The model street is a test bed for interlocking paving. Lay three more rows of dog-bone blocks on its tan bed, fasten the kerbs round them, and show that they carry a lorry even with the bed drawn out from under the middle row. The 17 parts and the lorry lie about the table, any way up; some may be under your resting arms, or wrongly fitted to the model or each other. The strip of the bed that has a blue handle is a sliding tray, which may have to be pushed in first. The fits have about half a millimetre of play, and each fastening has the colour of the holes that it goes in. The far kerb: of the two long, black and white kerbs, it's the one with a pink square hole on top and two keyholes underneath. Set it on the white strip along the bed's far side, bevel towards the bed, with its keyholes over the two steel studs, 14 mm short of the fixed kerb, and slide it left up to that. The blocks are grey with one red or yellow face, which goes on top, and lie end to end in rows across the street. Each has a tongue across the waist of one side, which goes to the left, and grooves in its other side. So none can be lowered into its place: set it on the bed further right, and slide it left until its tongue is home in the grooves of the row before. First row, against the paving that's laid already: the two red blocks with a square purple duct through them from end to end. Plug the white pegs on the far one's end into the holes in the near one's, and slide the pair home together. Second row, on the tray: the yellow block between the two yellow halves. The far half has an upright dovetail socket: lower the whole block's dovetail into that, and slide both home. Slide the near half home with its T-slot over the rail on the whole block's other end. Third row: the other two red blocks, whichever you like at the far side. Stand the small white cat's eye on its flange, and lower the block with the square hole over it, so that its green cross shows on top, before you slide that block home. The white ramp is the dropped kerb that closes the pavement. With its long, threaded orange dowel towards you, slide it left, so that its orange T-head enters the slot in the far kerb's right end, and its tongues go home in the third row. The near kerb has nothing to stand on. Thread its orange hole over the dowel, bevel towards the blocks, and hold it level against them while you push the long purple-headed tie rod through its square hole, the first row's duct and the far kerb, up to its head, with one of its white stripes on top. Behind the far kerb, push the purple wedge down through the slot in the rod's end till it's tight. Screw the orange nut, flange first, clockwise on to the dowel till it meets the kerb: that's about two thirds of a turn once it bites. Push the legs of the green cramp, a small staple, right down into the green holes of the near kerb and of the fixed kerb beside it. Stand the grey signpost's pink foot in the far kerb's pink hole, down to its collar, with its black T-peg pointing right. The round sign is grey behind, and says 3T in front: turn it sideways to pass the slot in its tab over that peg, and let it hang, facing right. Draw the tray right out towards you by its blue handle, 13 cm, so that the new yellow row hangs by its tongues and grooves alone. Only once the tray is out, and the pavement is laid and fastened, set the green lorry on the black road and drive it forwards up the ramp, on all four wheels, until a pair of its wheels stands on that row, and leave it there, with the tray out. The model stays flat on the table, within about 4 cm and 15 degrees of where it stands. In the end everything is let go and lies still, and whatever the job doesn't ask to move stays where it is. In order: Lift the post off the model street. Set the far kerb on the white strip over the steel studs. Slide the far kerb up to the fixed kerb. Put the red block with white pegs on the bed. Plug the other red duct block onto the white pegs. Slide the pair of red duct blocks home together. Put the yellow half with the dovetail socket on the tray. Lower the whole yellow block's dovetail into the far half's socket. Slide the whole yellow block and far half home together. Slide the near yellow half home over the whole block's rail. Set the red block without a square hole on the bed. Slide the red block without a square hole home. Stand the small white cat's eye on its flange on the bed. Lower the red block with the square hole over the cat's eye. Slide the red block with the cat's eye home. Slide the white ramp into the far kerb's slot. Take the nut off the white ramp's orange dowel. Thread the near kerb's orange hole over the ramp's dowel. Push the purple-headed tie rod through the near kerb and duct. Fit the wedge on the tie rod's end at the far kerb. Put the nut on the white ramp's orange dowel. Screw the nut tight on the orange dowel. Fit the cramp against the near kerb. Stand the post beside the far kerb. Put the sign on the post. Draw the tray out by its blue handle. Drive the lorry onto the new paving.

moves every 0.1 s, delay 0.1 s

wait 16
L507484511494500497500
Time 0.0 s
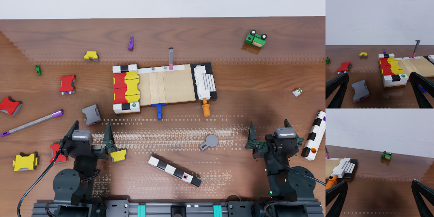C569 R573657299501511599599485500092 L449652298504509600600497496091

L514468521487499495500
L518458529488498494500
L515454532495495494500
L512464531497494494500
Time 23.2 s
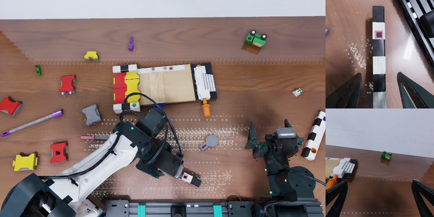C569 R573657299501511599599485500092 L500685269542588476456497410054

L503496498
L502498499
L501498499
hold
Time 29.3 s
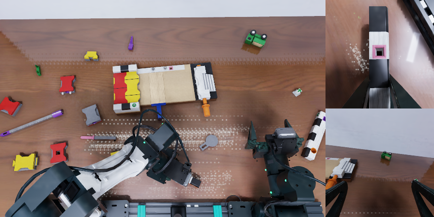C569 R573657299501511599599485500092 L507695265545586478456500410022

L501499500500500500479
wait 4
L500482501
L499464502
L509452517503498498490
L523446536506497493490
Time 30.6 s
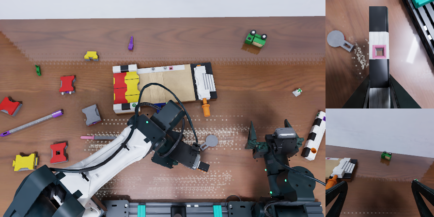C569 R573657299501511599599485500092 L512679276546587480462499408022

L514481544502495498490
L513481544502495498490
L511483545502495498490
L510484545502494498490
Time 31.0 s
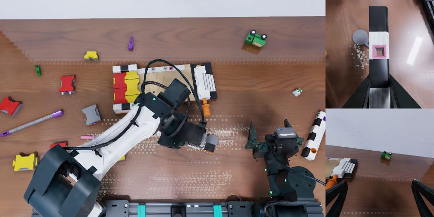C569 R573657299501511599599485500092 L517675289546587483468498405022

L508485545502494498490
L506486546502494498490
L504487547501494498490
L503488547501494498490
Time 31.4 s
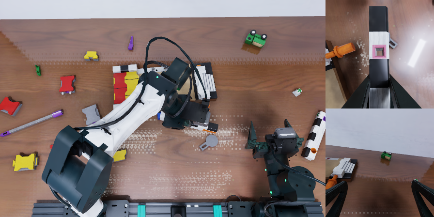C569 R573657299501511599599485500092 L519672303547587486475499403022

L501489547502494498490
L500490547502494498490
L498491546502494498490
L495493546501494498490
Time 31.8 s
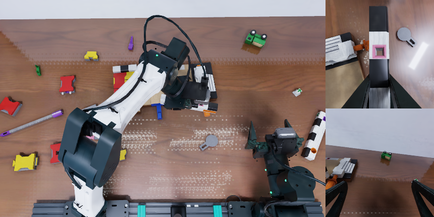C569 R573657299501511599599485500092 L520671318548587490482499402022

L492494546501494498490
L491495546501494498490
L488497545502494498490
L487498544502493498490
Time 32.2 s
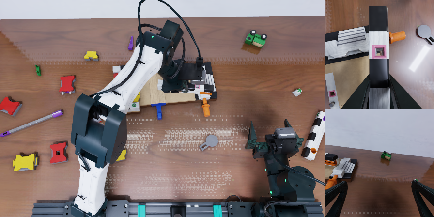C569 R573657299501511599599485500092 L517671333549587493490498401022

L485499542502493498490
L481501541501493499490
L479502540501493499490
L477504540501493499490
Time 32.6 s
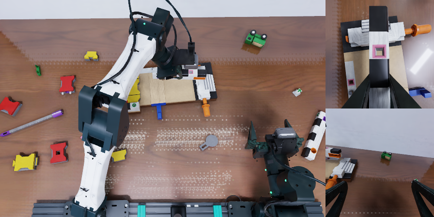C569 R573657299501511599599485500092 L512673346549587497497499400022

L477506535502493499490
L479508529502494498490
L481507523502495499490
L485505520502496498490
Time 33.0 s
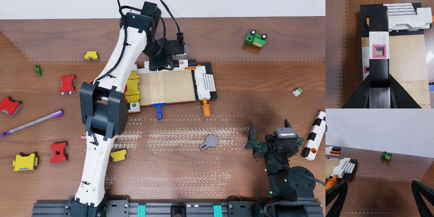C569 R573657299501511599599485500092 L505677356549587501505499400022

L489502515501497499490
L492503510
L495505507
L496506506
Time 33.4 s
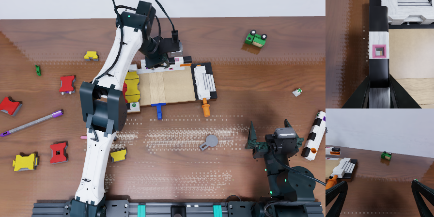C569 R573657299501511599599485500092 L503679360549587503508499400022

L496508504
L495512502
L494513501
L494510502
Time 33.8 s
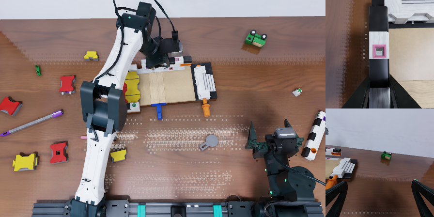C569 R573657299501511599599485500092 L503681361550587504508500400022

L494506501
L495505501
L495504500
L496502501
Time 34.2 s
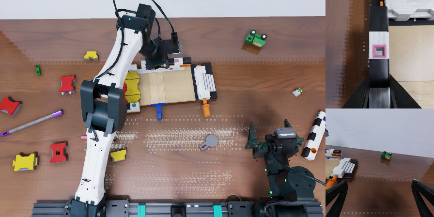C569 R573657299501511599599485500092 L502683361549587504508500400022

L496501501
L496500501
L496500502
L496500502
L496500502
L496500502
L496500502
L497500501
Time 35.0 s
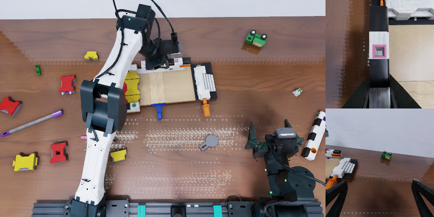C569 R573657299501511599599485500092 L502683361549587504509500400022

hold
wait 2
L500503500
L500505500500500499490
L500505500
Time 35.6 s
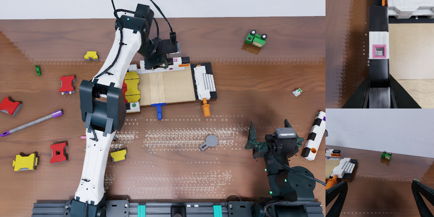C569 R573657299501511599599485500092 L501683362549587505509500400022

L500503498
hold
L500498499
L500498499
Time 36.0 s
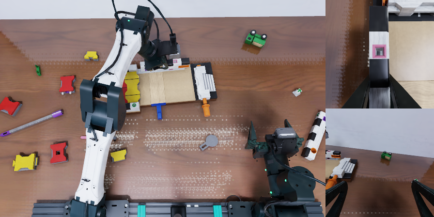C569 R573657299501511599599485500092 L501685362549587504509499400022

L500497499
L500495500
L500495501
L500495501
L500495501
L501495500
L501495500
L501495500
L501497500
L501499500
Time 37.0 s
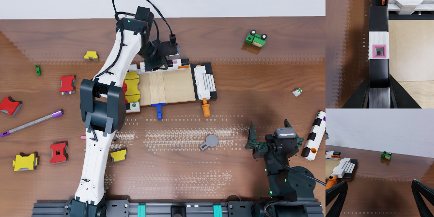C569 R573657299501511599599485500092 L501686362549587504509499400022

hold
L501497499
L501496499
L501496499
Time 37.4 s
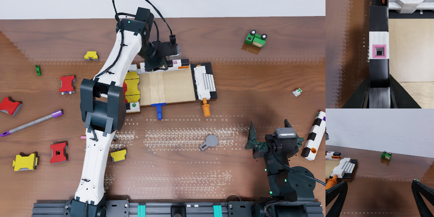C569 R573657299501511599599485500092 L501687362549587504509499400022

L501495499
L501494499
L501494499
L501494499
L501494499
L501494499
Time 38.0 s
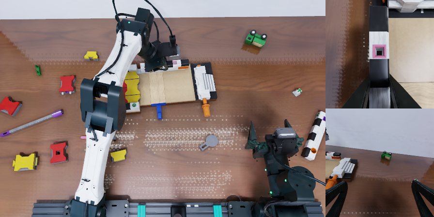C569 R573657299501511599599485500092 L501687362549587504509499400022

L501494499
L501494499
L502493499
L502492499
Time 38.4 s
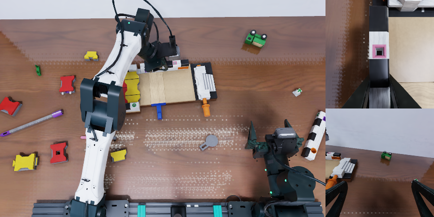C569 R573657299501511599599485500092 L501687362549587504509499400022

L502492499
L502492499
L502492499
L502492499
L502492500
L502493500
L502493500
L502493500
L501493500
L502493500
L502493500
L502490500502500498490
L503486500502500497490
L503486499
L502487500
L502487500
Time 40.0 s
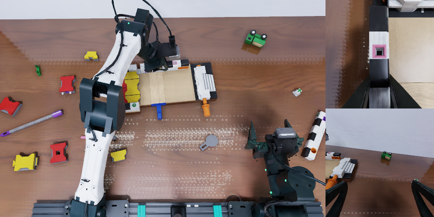C569 R573657299501511599599485500092 L501687362550586504509499400022

L503487499
L502490500501501500490
L501494500
L502493501
L502494501
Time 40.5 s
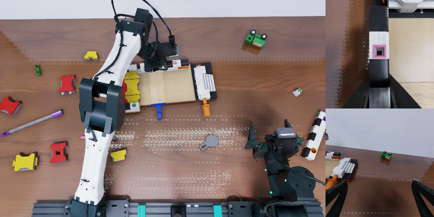C569 R573657299501511599599485500092 L501687362550586504509499400022

L501494501
L502494500
L502494501
L502494500
L502494500
L502494500
L501494500
L501494500
L502494500
L502494500
L501494500
L501494500
L502494500
L502494501
L502494500
L502494501
L502494501
L502494500
L502494501
L502494500
L502494500
L502494500
L503492500
L505489499
L505489500
L505489500
L505489500
L505489500
L503492501
L501494501
L501495502
L501495501
L501495501
L501494501
L501494501
L501495501
L501495501
L501495501
L501495501
L501495501
L501495501
L501495501
L501495501
L501495501
L501495501
L501495501
L501495501
L501495501
L501495501
L501495501
L501495501
L501495501
L501496501
L501499502
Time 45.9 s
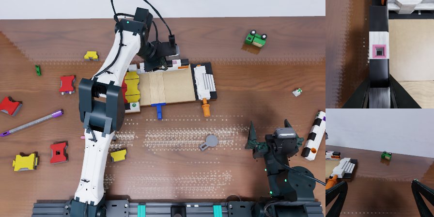C569 R573657299501511599599485500092 L501686361550586504509499400022

L501501502
L501505501
L501508501
L500511500
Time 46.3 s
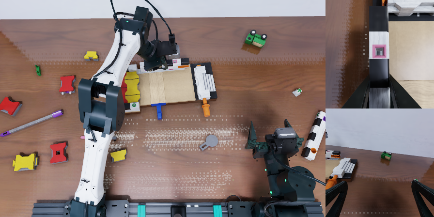C569 R573657299501511599599485500092 L501685362551586504509500400022

L500514500
L500517498
L500519496497500501490
L499516496497500501490
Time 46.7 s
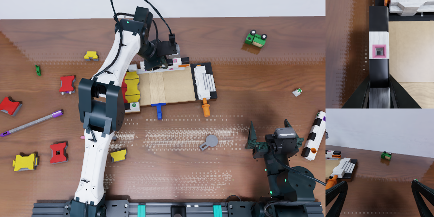C569 R573657299501511599599485500092 L501685363551586506509502400022

L499516496497499501490
L499516496497499501490
L499516496497499501490
L498516496497499501490
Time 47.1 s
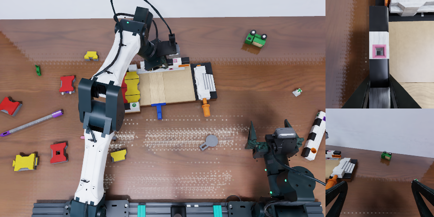C569 R573657299501511599599485500092 L501685363551586507509502400022

L498516496497499501490
L498516495496500501490
L498516495496500501490
L499516496496499501490
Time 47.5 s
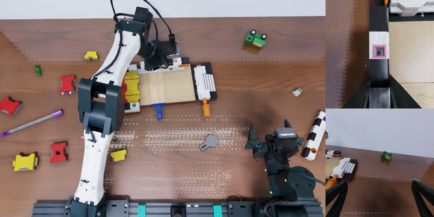C569 R573657299501511599599485500092 L501685363551585507509503400022

L499516496496499501490
L499516496496499502490
L498516496497500502490
L498516496497500501490
L498516496497499501490
L499516496496499502490
L498516496496499502490
L498516497497499502490
L498516497497499501490
L499516495496500502508
L500515493496500502500
L498515495497499501500
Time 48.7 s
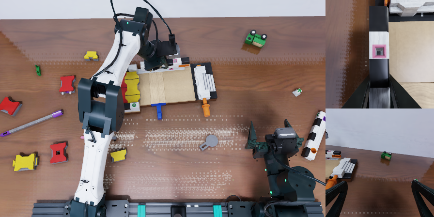C569 R573657299501511599599485500092 L501685363552585507509503400022

L496515497497499501500
L496516499496499502500
L497516500496499502500
L500517499497500501500
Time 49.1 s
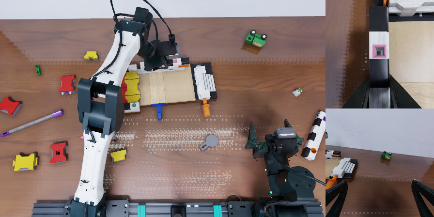C569 R573657299501511599599485500092 L501684362551585507509502400022

L502525496496500502500
L501527494495500502500
L499527495495499502500
L499528494495499502500
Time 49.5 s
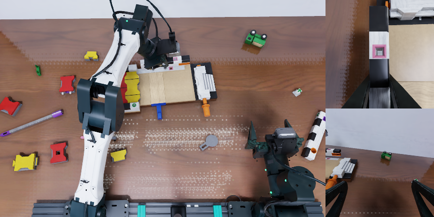C569 R573657299501511599599485500092 L501683363552585508509504400022

L499527494495499502500
L499524494495500502500
L499521495495500502500
L499521495496500502500
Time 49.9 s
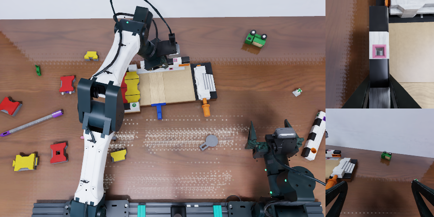C569 R573657299501511599599485500092 L501685363552585507509503400022

L499521496496499502500
L499521496496499502500
L499521496496499502500
L499521496496500502500
L499521496496500502500
L499521496496500502500
L499521496496499502500
L499521496496499502500
L500500500500500500500
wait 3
L500502500
L500504500
L500505500499500501500
L500507500
L500509501
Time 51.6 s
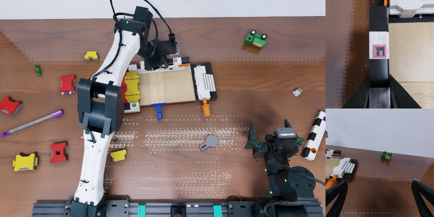C569 R573657299501511599599485500092 L501684363552585507509503400022

L499513500498499501500
L499514500
L499516500497499501500
L499517500497499501500
L499518500497499502500
L499520500496499502500
L499522500496499502500
L496525499495499502500
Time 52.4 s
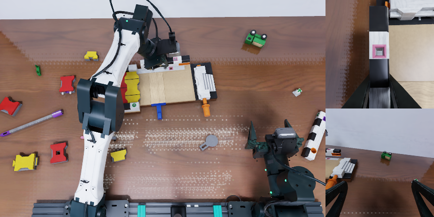C569 R573657299501511599599485500092 L502682363552585508509504400022

L493529497494499502500
L493529496494499502500
L495529494494499502500
L497529492494499502500
L499529490494500502500
L500524491495500502500
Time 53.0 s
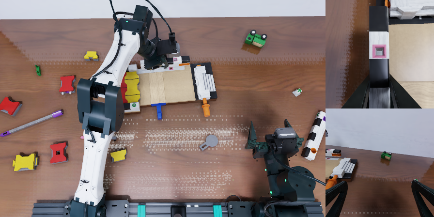C569 R573657299501511599599485500092 L501684363552585507509503400022

L502519493496499502500
L502516495497499502500
L503515496497499502500
L502514498497499502500
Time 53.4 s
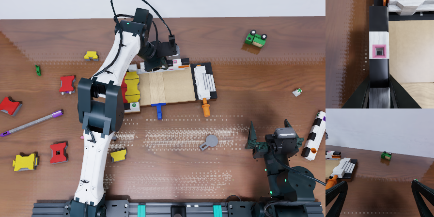C569 R573657299501511599599485500092 L501686362551586506509502400022

L502514499497499502500
L501514501497499502500
L498515502497499502500
L496521501496499502500
L495527499495499502500
